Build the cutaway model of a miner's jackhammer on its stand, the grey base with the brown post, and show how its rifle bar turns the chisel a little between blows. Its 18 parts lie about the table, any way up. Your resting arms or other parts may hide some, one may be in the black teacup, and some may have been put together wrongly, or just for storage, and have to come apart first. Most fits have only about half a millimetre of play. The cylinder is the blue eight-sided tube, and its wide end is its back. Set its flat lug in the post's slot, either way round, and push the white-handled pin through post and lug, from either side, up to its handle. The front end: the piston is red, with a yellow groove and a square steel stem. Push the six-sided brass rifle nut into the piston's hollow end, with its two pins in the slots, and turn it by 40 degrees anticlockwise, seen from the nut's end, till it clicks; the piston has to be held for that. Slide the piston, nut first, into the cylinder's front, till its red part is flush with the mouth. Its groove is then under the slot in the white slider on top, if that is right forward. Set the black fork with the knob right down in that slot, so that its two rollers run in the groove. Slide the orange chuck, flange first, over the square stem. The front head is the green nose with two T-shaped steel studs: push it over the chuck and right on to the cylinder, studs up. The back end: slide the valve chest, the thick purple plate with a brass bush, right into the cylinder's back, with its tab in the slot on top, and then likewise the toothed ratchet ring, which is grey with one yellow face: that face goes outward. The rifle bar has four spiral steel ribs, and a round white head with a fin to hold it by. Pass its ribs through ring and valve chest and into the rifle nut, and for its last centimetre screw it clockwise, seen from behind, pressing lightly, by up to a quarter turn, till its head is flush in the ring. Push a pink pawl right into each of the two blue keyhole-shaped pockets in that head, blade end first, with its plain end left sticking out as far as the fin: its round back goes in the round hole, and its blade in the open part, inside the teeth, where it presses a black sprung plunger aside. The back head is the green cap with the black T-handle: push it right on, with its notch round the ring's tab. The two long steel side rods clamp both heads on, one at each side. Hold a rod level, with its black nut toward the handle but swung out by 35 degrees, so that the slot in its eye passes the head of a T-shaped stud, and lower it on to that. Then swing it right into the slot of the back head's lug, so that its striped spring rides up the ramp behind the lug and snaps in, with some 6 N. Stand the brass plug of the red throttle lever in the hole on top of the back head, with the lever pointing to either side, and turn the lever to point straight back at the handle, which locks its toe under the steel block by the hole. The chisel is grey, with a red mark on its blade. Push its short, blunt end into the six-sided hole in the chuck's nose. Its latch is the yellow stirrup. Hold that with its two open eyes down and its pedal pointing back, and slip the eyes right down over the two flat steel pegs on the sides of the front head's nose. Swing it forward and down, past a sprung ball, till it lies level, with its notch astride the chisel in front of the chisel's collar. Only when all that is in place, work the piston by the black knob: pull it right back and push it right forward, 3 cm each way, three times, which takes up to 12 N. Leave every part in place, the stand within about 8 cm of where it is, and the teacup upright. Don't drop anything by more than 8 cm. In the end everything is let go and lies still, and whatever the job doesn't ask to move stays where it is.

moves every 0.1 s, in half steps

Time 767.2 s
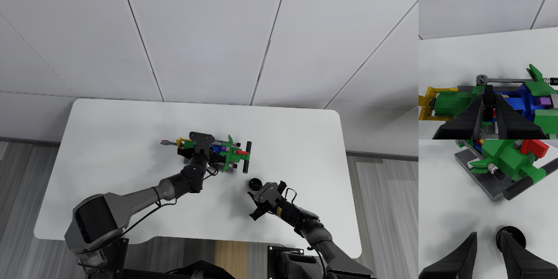C567 R534722289448567553571500570029 L492708328512570570598501482015

L564496480498510489490
L570494479499512487490
L579490475499512485490
L591488469498516483490
